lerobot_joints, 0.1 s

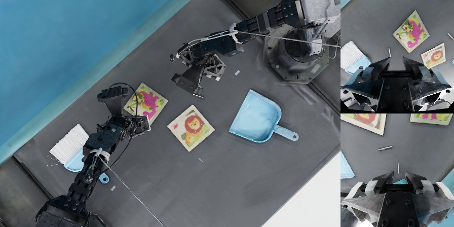R joints -32 8 35 1 43 -51, 175 -184 43, 4 7 -100, 95 31 6, 35. L joints 27 12 24 -1 44 -33, 174 109 61, 7 -16 -99, -49 -86 10, 38. Camera -37 123 1396, 12 -10 -99, -67 -74 0
{"right_j1.pos": -31.6, "right_j2.pos": 7.7, "right_j3.pos": 35.5, "right_j4.pos": 1.4, "right_j5.pos": 42.9, "right_j6.pos": -51.3, "right_grip.pos": 51, "left_j1.pos": 26.7, "left_j2.pos": 11.7, "left_j3.pos": 24.1, "left_j4.pos": -1.0, "left_j5.pos": 44.1, "left_j6.pos": -33.1, "left_grip.pos": 56}

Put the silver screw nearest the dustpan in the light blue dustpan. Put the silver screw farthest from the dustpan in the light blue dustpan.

{"right_j1.pos": -32.3, "right_j2.pos": 7.4, "right_j3.pos": 34.7, "right_j4.pos": 1.6, "right_j5.pos": 43.5, "right_j6.pos": -52.3, "right_grip.pos": 50, "left_j1.pos": 28.1, "left_j2.pos": 13.1, "left_j3.pos": 21.9, "left_j4.pos": -0.8, "left_j5.pos": 46.5, "left_j6.pos": -34.3, "left_grip.pos": 46}
